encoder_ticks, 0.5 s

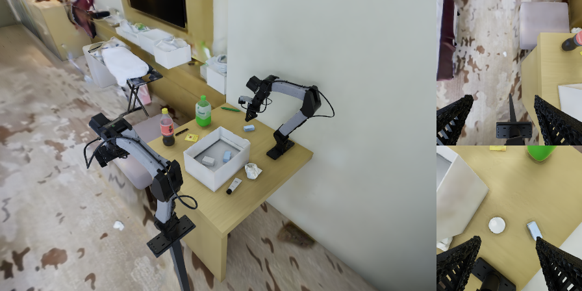R joints 9 62 60 -68 -13 -26, 216 -326 175, 29 28 -91, 60 -80 -5, 86. L joints 12 76 99 -85 6 12, 272 439 311, 48 0 -88, -3 -100 -2, 94. Camera -546 628 1040, 54 -51 -67, -68 -73 0
2147,2751,2728,1276,1896,1758,86,2181,2913,3179,1085,2114,2180,94

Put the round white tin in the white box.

2138,2670,2526,1421,1785,1578,85,2181,2913,3179,1085,2114,2180,94
